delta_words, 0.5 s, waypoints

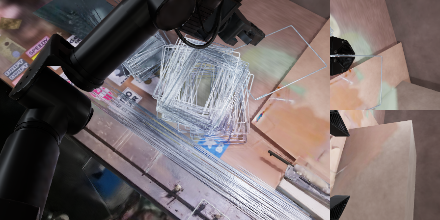R 532 660 64, 37 28 88, 92 0 -39, 103. L 218 660 564, 64 70 32, 45 0 -89, 3. Camera 882, 0 87 49, 100 -1 0

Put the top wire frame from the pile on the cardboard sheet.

L right 125 down 123 near 41 tipnear 1 ccw 11 tipright 1 close 3
